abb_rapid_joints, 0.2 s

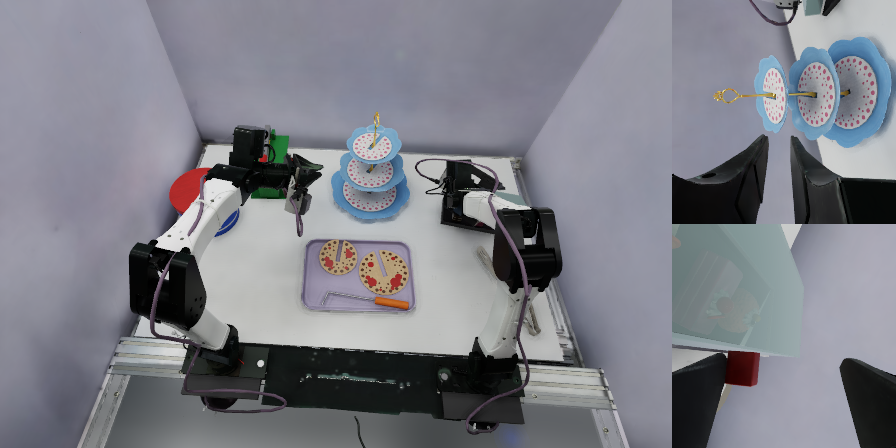R joints 8 114 74 -8 44 -57, 470 -383 116, 57 -62 -54, 42 -34 84, 92. L joints -10 87 74 -24 59 104, 386 106 292, 26 -91 -31, -37 20 -91, 18. Camera -194 35 921, 56 3 -83, 6 -100 1
T_ROB_R: MoveAbsJ [7.7,113.9,73.8,-8.1,43.6,-57.3], vmax, fine, tool0;
T_ROB_R: g_MoveTo 92.1;
T_ROB_L: MoveAbsJ [-10.3,86.8,74.2,-24.0,58.9,104.4], vmax, fine, tool0;
T_ROB_L: g_MoveTo 18.2;

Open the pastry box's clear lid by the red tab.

T_ROB_R: MoveAbsJ [6.0,114.6,84.0,-19.1,40.1,-55.2], vmax, fine, tool0;
T_ROB_R: g_MoveTo 92.5;
T_ROB_L: g_MoveTo 18.1;
